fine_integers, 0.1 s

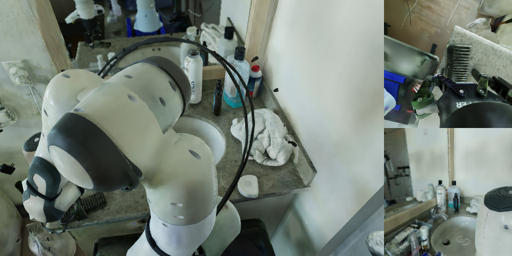R 263 319 6, 0 0 -100, 92 38 0, 81. Camera -218 20 867, 67 -10 -74, -15 -99 0
26274,31860,615,17418,26120,26,8135

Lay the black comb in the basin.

26222,31811,737,17390,26124,-21,7767
